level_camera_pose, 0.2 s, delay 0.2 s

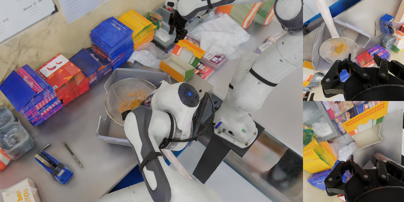R 112 872 925, -20 98 -2, 38 6 -92, 60. L -64 803 436, -46 84 28, -86 -35 -37, 73. Camera 1098, 0 85 53, 100 0 0
R528718481480598498538506408060 L484701359454584528414465463073

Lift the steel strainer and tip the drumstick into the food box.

R524729487487599495558504419053 L501711357454585526412462471073
